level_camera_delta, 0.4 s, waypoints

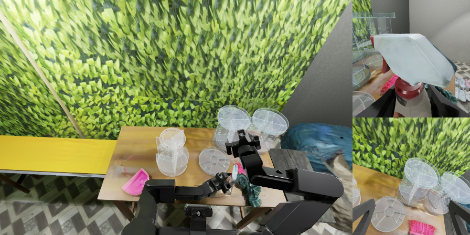R 294 672 482, 3 35 94, 95 -30 8, 99. L 324 972 417, 91 5 40, 40 0 -92, 43. Camera 1170, -1 73 68, 100 1 0

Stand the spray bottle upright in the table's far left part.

R500500500 L376478492501486499457
